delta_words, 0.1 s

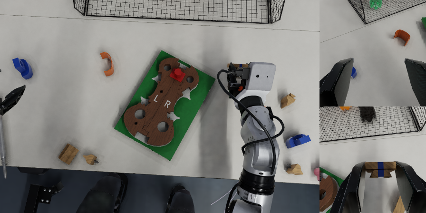R 180 722 260, -6 42 90, 99 15 0, 33. L -304 651 205, 45 50 73, 85 1 -53, 59. Camera 823, 0 97 23, 100 0 0

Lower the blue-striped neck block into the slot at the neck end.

R left 14 down 1 away 27 tipnear 3 cw 10 tipleft 3 close 11 L right 0 tipaway 0 open 1
